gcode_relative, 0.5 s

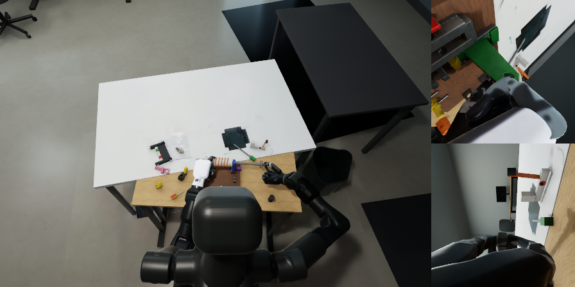R 512 -238 95, 90 44 3, 2 2 -100, 11, tips -22 110 162, -23 142 178, -27 98 112, -47 103 114, -64 103 107. L 512 26 95, 43 -74 -51, 73 -5 68, 45, tips 48 103 159, 50 171 163, 42 111 103, 62 113 95, 77 117 89. Camera -90 27 1272, 52 -1 -85, -1 -100 0

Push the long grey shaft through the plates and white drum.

T1 G91 G1 X0.8 Y12.3 Z0.2 A0.0 B0.0 C0.0 S0.0
T2 G91 G1 X0.0 Y0.0 Z0.0 A0.0 B0.0 C0.0 S0.0
